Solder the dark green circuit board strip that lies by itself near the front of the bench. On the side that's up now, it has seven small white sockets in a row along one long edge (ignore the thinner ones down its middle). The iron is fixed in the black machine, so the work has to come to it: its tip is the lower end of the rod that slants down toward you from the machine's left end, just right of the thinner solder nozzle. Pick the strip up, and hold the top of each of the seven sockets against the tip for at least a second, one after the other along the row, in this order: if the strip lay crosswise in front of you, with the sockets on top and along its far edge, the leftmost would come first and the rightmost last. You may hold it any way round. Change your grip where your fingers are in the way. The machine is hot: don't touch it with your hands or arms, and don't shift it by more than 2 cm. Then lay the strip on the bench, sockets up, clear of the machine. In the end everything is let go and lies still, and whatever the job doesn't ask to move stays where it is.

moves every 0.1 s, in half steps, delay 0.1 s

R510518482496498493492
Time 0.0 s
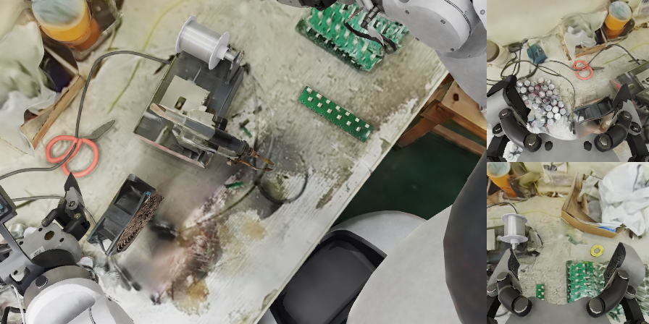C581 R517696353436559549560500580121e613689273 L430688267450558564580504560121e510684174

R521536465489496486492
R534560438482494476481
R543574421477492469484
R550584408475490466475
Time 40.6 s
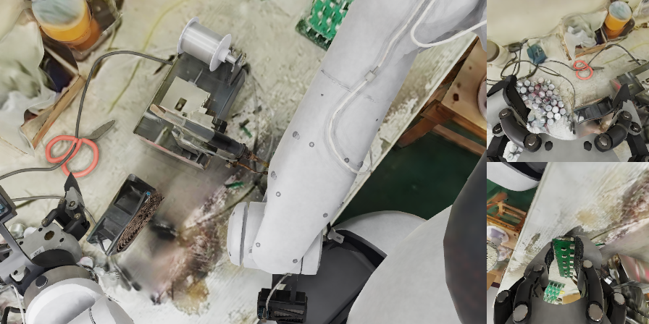C581 R514735260507600507401507508028e544631314 L430688267450558564580504560120e510684174

R500496500
R500496500
R499496501
R499496501
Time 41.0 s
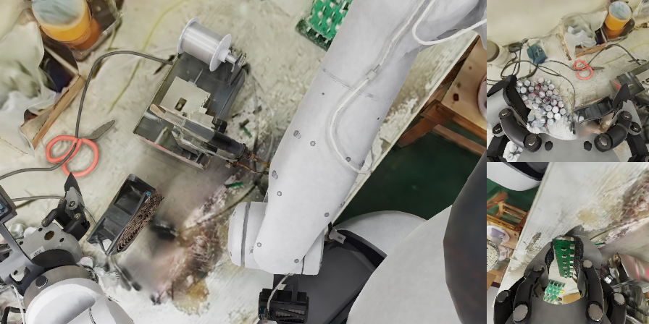C581 R514734260507600507401507508028e544630314 L430688267450558564580504560120e510684174

hold
hold
hold
R499498499
R499498499
R500498500
R500498500
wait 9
R499506501
R497512500
R500514494
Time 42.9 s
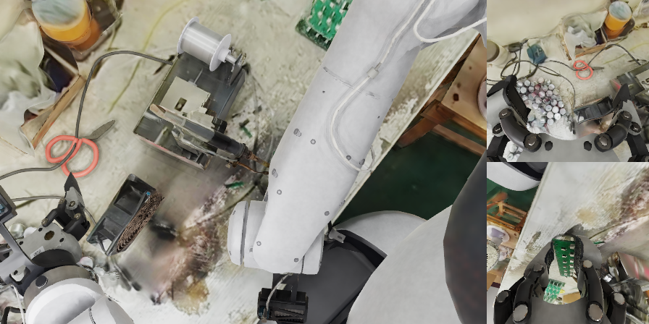C581 R514734260507600507401506509028e544630314 L430688267450558564580504560120e510684174

R506514492
R503508483
R501504479
R501502479
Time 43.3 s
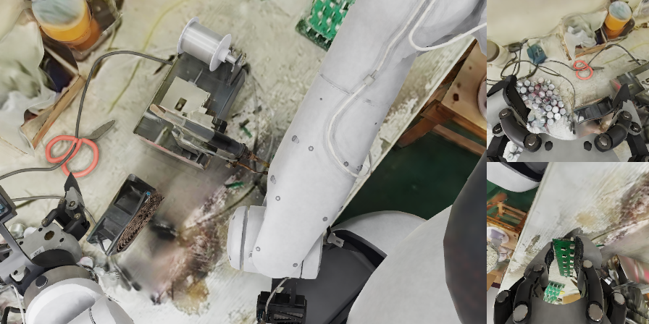C581 R514735258507600507401506509028e543631313 L430688267450558564580504560120e510684174

R499498484
R497494486
R499494490
R499494496
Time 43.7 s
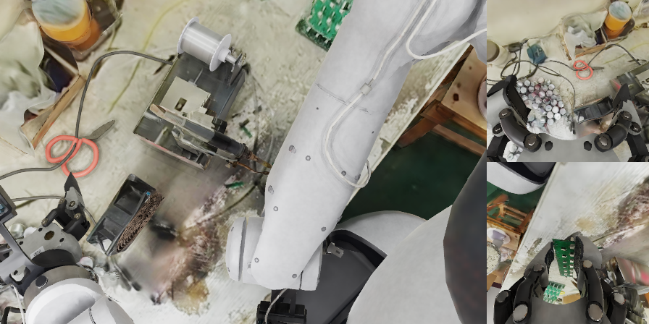C581 R514734256507600507401507509028e542632311 L430688267450558564580504560120e510684174

R500496500
R501496499
hold
R501498499
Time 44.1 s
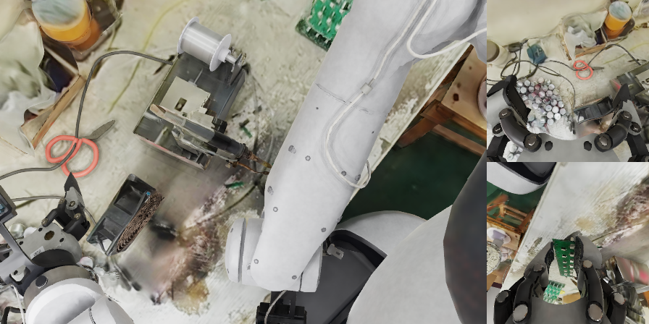C581 R514733255507600507401506508028e542631311 L430688267450558564580504560120e510684174

R500498500
R500498500
hold
R503498500
hold
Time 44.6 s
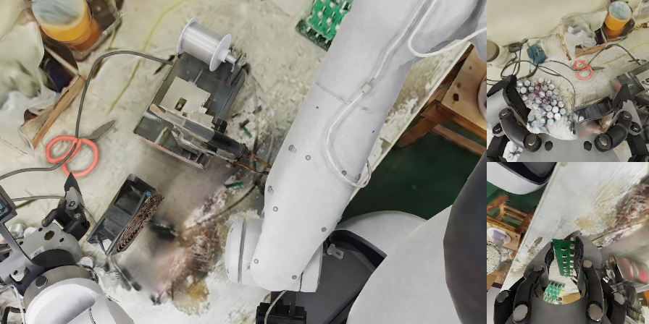C581 R514733255507600507401506509028e542631311 L430688267450558564580504560120e510684174

hold
hold
hold
R500500500
R500498500
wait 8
R513520496
R527540490501502501490
R527548487506514506490
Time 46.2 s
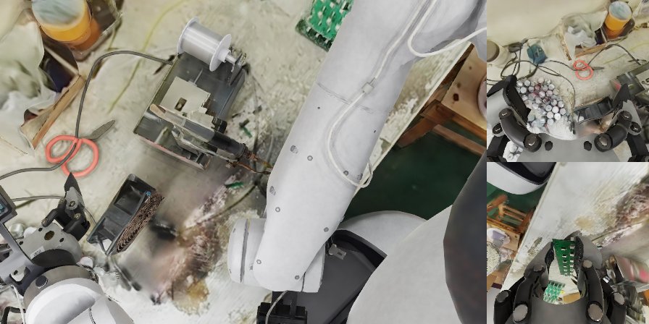C581 R514735255506600507401505509028e542632311 L430688267450558564580504560120e510684174

R514542486508524509490
R507538487510528510490
R503538492511530511490
R503536492511528511490
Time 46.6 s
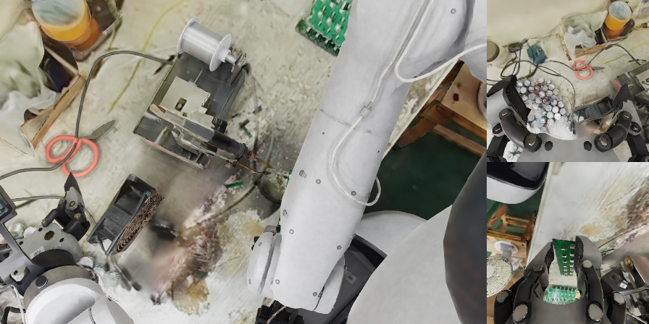C581 R516742254500599513404496528028e542639308 L430688267450558564580504560120e510684174

R504534490510526510490
R504530490507518507490
R504524493504510504490
R503522497
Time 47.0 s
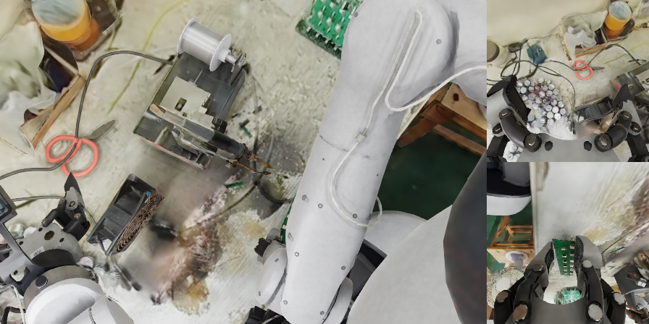C581 R516748253496598520411488543028e541644303 L430688267450558564580504560120e510684174

R501522499
R501514499
R503506497
R501504499
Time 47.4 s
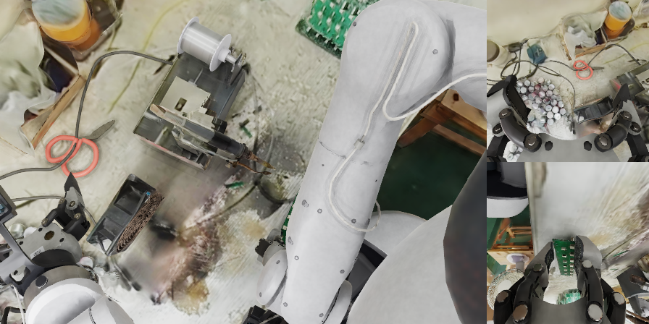C581 R516751253496598521411487544028e542646302 L430688267450558564580504560120e510684174

R501504499
R501504499
R500502497
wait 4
R500500500500500500514
R500498500500500500514
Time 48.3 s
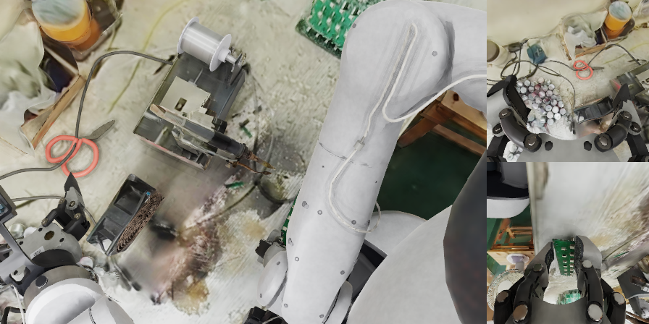C581 R516751253496598521411487544029e541646302 L430688267450558564580504560120e510684174

R500472500500500500521
R500444500500500500512
R496414501499500501525
R496396501499500501520
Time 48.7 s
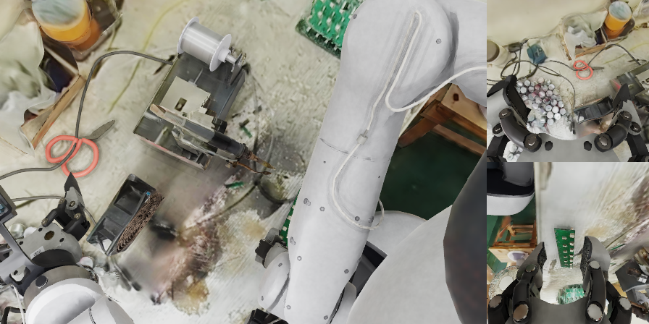C581 R517744252497598521411488544054e541643304 L430688267450558564580504560120e510684174

R493410501500500503521
R493432501500500503512
R499464501500500500507e492460503
R499486501e492472497
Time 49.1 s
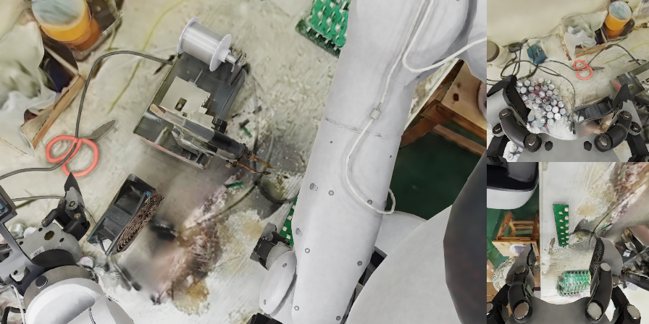C581 R516729252496598520411488544078e540634308 L430688267450558564580504560120e510684174

R497496506
hold
hold
hold
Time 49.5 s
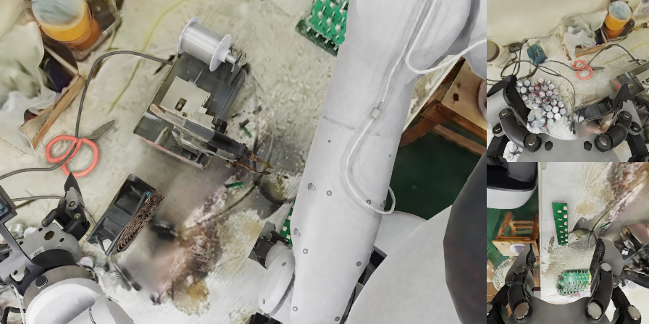C581 R516728252496598520411487544079e539631307 L430688267450558564580504560120e510684174

hold
hold
hold
hold
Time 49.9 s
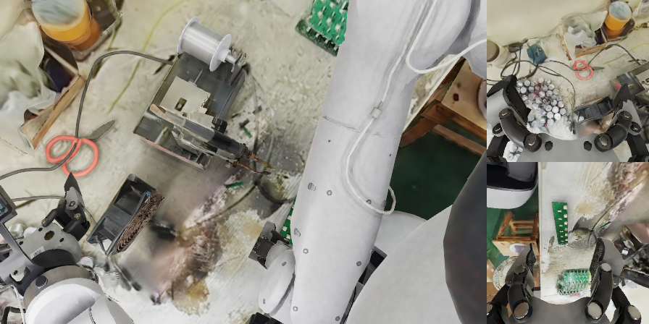C581 R516728253496598521411487544079e539631307 L430688267450558564580504560120e510684174

hold
hold
hold
hold
